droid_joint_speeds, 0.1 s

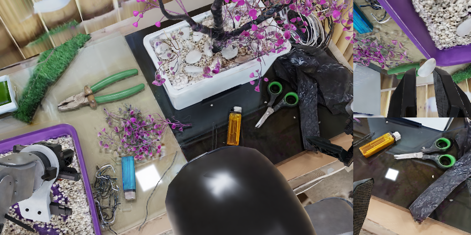R joints 25 -39 -71 -46 32 68 70, 165 -274 105, 75 34 -57, 39 -92 -3, 82. L joints -79 87 -49 -11 76 -73 -2, 289 170 93, 41 -32 -85, 56 83 -5, 14. Camera -8 82 761, 39 -16 -90, -39 -92 0

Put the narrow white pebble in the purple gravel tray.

[0.00, 0.00, 0.00, 0.00, 0.00, 0.00, 0.00, 0.00, 0.50, 0.25, -0.09, -0.03, 0.53, 0.55, 0.50, 1.00]
